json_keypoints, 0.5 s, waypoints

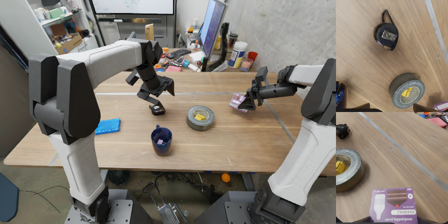R 438 -329 79, 46 67 -59, 82 -57 -2, 67. L 371 38 156, 24 -23 -94, 78 -53 33, 74. Camera -61 26 545, 69 2 -73, 2 -100 -1
{"right": {"points": [383.5, -409.6, 149.6, 402.8, -304.3, 80.1, 474.0, -354.2, 78.7]}, "left": {"points": [342.6, 65.8, 269.6, 407.5, 12.6, 171.8, 334.2, 62.8, 141.1]}}

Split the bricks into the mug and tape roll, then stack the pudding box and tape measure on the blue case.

{"right": {"points": [354.1, -232.8, 190.6, 393.0, -143.8, 116.5, 430.3, -170.8, 117.9]}}
